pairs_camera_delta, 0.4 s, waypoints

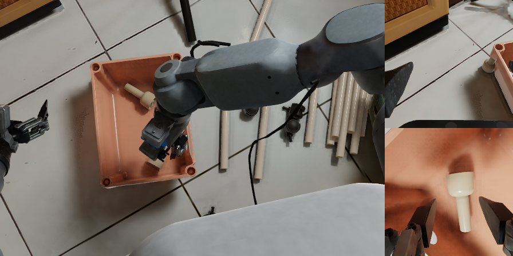R -72 57 1151, -16 44 88, -84 -53 11, 51. L -351 -62 987, 6 -69 72, 100 9 0, 101. Camera 1209, 0 -20 -98

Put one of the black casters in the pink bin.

R: position x=+87 y=-46 z=-57 rotation rx=+1.8 ry=+0.8 rz=+0.0 grip=+1
